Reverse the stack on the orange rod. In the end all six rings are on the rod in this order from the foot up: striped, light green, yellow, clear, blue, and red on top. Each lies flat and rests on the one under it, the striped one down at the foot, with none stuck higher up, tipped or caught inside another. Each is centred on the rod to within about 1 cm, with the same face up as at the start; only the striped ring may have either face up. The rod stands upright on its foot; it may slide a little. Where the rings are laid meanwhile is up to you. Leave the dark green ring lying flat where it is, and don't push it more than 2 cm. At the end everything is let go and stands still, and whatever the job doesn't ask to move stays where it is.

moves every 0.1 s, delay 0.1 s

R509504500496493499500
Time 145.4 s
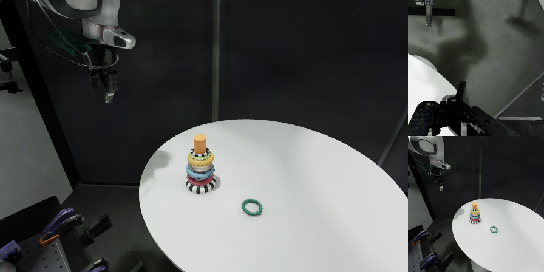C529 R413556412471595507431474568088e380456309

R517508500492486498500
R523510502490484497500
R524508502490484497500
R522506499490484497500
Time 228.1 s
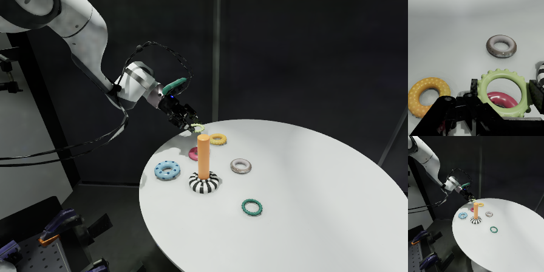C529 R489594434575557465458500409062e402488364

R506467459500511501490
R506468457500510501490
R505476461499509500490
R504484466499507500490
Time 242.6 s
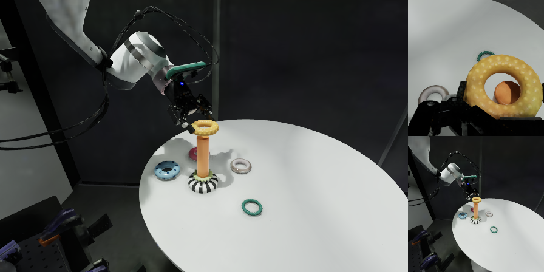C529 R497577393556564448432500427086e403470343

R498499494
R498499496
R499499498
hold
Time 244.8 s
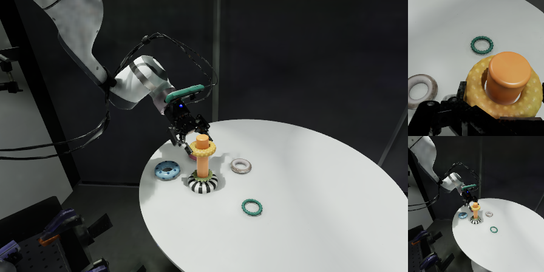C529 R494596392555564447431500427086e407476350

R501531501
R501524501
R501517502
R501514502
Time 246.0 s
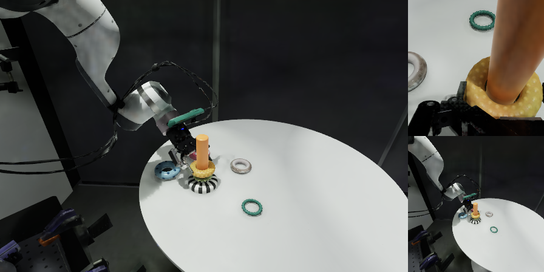C529 R494615392555564447431500427086e411485358

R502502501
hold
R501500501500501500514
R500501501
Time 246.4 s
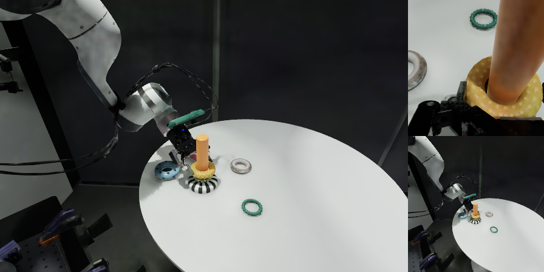C529 R494615392555564447431500427086e411486358

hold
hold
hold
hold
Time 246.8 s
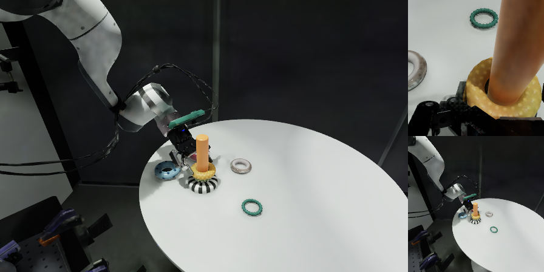C529 R494616392555564447431500428088e411486358

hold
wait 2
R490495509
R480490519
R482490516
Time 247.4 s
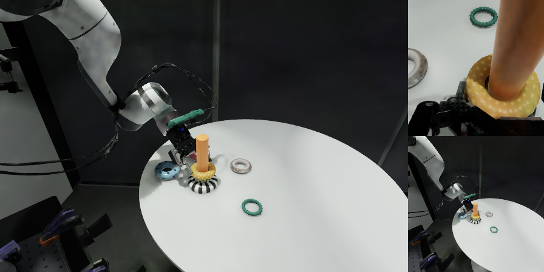C529 R491614396555565447431500428088e410486359

R490490519499499500500
R498492524
R497492524
R507497521499499499500
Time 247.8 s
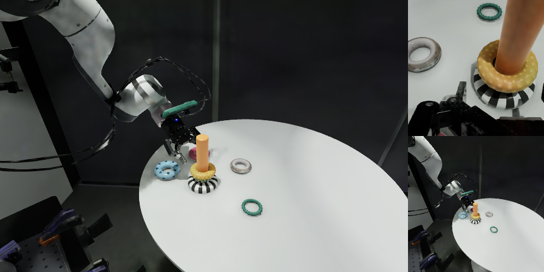C529 R487610405555564447431499427088e408488361

R521502521
R530502527501498500500
R530504522500498500500
R530505515500498500500
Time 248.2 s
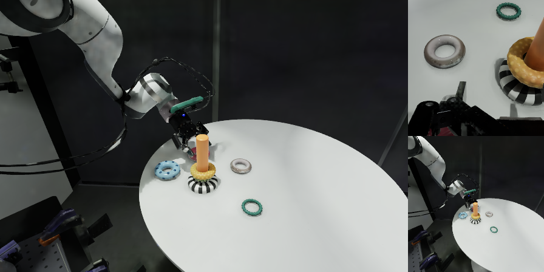C529 R496611414557564449434500425088e411495365

R533507512500498500500
R536509510
R533509507500498500500
R528509504
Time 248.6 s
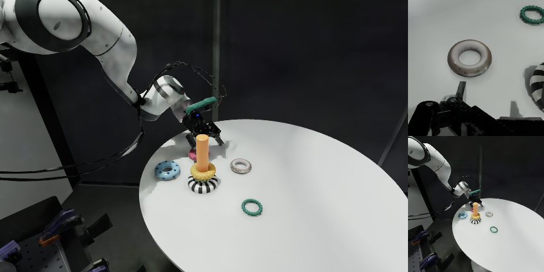C529 R510614418558564450435499424088e416503367

R521506504500498500500
R517503503
R514503501
R513504500501499499500
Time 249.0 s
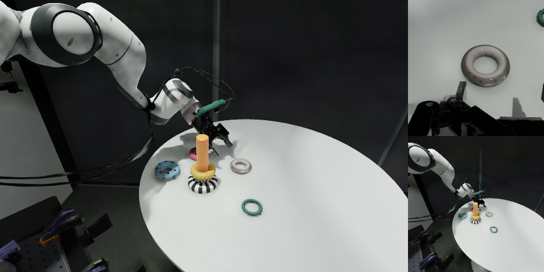C529 R517616419559564450436499423088e419509368

R511504501
R509502501
R508501501
R509502500500499500500
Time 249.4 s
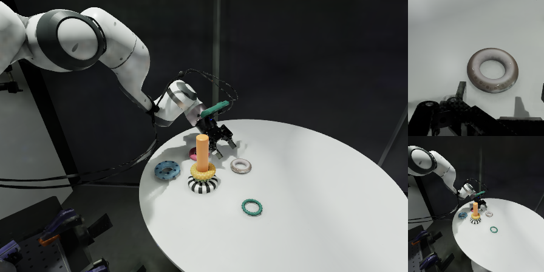C529 R520618419559564451437500423088e421511368

R509502500
R507502500
R504500501
hold
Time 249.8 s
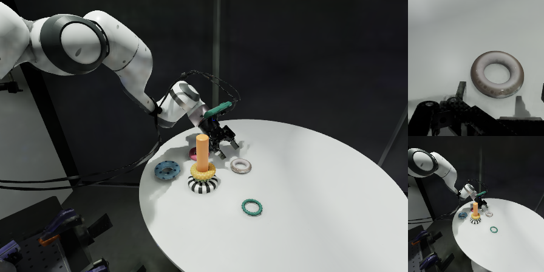C529 R522619419559564451437499422088e422513368

hold
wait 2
R508508494
R513514489
R515516488
